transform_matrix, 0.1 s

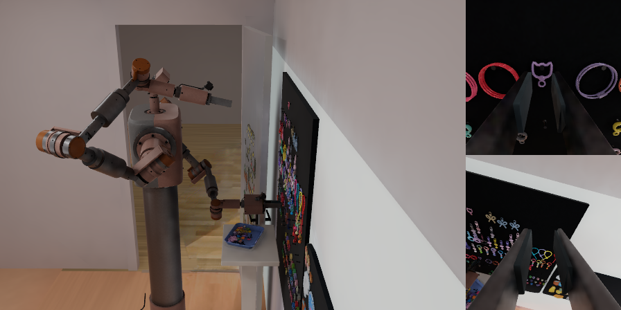R 261 -409 1877, 97 -3 -25, 2 -98 19, 21. L 542 -35 1300, 99 -13 0, -13 -99 0, 19. Camera 102 -1767 2194, 12 93 -34, 99 -13 0
right matrix: 0.247 0.023 0.969 0.261 0.192 -0.981 -0.026 -0.409 0.950 0.193 -0.246 1.877; gripper: 0.021
left matrix: 0.002 -0.134 0.991 0.542 0.001 -0.991 -0.134 -0.035 1.000 0.001 -0.002 1.300; gripper: 0.019

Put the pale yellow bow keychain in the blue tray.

right matrix: 0.226 -0.007 0.974 0.311 0.178 -0.983 -0.049 -0.362 0.958 0.184 -0.221 1.882; gripper: 0.019
left matrix: 0.008 -0.124 0.992 0.519 0.012 -0.992 -0.124 -0.016 1.000 0.013 -0.007 1.348
